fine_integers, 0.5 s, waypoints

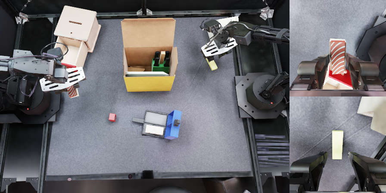R 171 -296 51, -1 -1 -100, 37 -93 1, 43. L 17 298 136, 8 2 -100, -31 95 -1, 33. Camera -285 9 1010, 29 0 -96, -2 -100 -1
17102,-29582,5055,30761,5920,-110,4345,1664,29779,13628,-4766,30181,67,3348

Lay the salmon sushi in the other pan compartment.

17112,-29567,5075,30771,5907,-112,4388,-8931,15687,11544,-11872,28428,519,0
